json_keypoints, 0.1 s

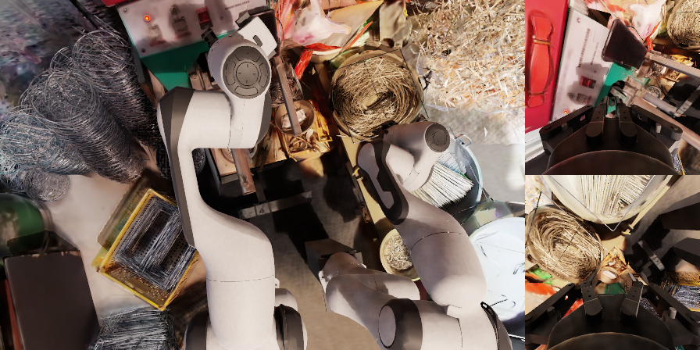R 453 -300 702, 20 11 -97, -79 60 -9, 60. L 652 136 1051, 54 14 -83, -68 -51 -53, 15. Camera 285 96 1752, 10 -1 -99, -15 -99 0
{"right": {"points": [428.5, -313.3, 819.2, 484.3, -323.9, 706.2, 420.8, -275.6, 698.7]}, "left": {"points": [587.5, 119.5, 1150.9, 640.2, 127.4, 1042.0, 664.0, 145.2, 1060.4]}}

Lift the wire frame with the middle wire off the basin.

{"right": {"points": [459.2, -347.3, 786.9, 514.3, -361.3, 674.5, 462.4, -305.7, 668.1]}, "left": {"points": [550.1, 110.1, 1151.3, 588.3, 109.5, 1035.7, 616.7, 135.4, 1052.5]}}
